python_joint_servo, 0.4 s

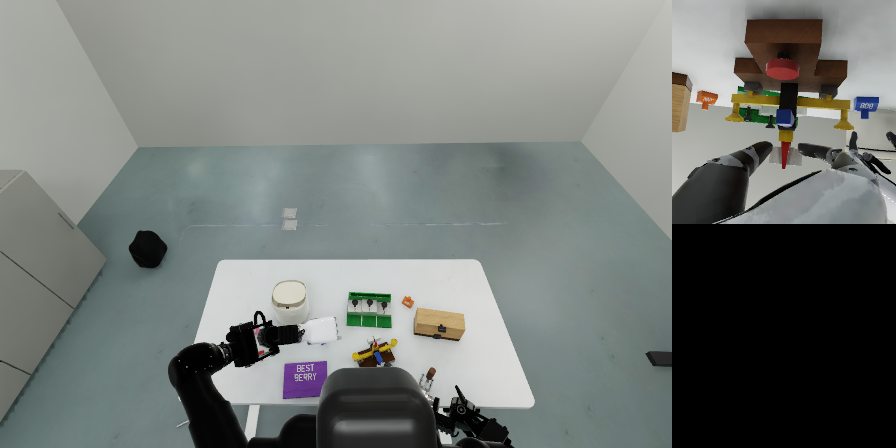R joints -8 -40 54 120 119 -21 -2, 300 -105 57, 86 15 -48, -22 97 -8, 22, tips -25 136 200, -32 176 214, -39 127 163, -60 130 156, -81 134 150. L joints -74 36 11 -86 128 11 -12, 396 77 39, 6 -6 -100, 14 -99 7, 57, tips 28 104 189, 28 195 198, 37 127 148, 58 132 141, 79 136 135. Camera -72 22 1126, 69 1 -73, -2 -100 -3
right.servo_j([-0.143, -0.704, 0.944, 2.090, 2.085, -0.359, -0.027])
right.gripper.move(0.022)
right.move_thumb(-0.025, 0.136, 0.200)
right.move_index(-0.032, 0.176, 0.214)
right.move_middle(-0.039, 0.127, 0.163)
right.move_ring(-0.060, 0.130, 0.156)
right.move_little(-0.081, 0.134, 0.150)
left.servo_j([-1.299, 0.633, 0.188, -1.496, 2.227, 0.190, -0.215])
left.gripper.move(0.057)
left.move_thumb(0.028, 0.104, 0.189)
left.move_index(0.028, 0.195, 0.198)
left.move_middle(0.037, 0.127, 0.148)
left.move_ring(0.058, 0.132, 0.141)
left.move_little(0.079, 0.136, 0.135)

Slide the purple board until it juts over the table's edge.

right.gripper.move(0.027)
left.servo_j([-1.219, 0.764, 0.277, -1.427, 2.311, 0.425, -0.380])
left.gripper.move(0.063)
left.move_index(0.028, 0.194, 0.198)
